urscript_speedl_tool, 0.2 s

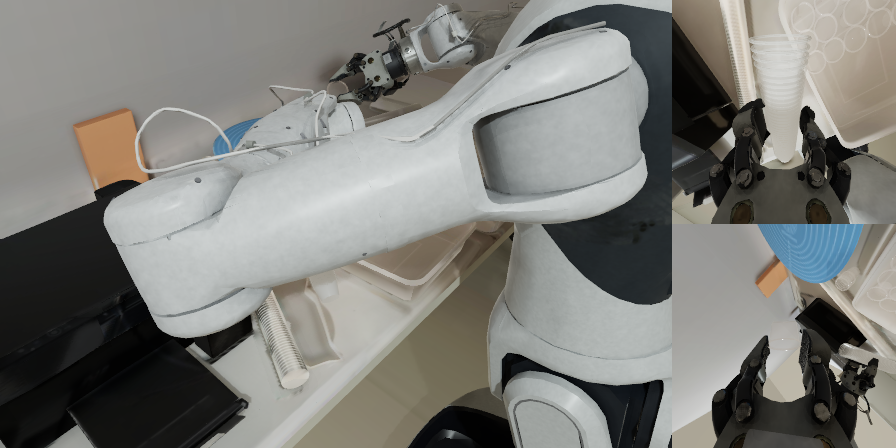R 2 390 990, -89 45 3, 33 70 -63, 41. L -54 521 689, -15 91 38, 93 -1 37, 44. Camera 664, 0 59 80, 100 0 0

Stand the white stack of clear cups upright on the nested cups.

speedl(in_tool([-0.018, -0.004, 0.002, -0.11, -0.02, 0.41]), a=5) # right
rq_move(190) # right
speedl(in_tool([0.091, -0.001, -0.039, 0.02, 0.44, 0.01]), a=5) # left
rq_move(191) # left
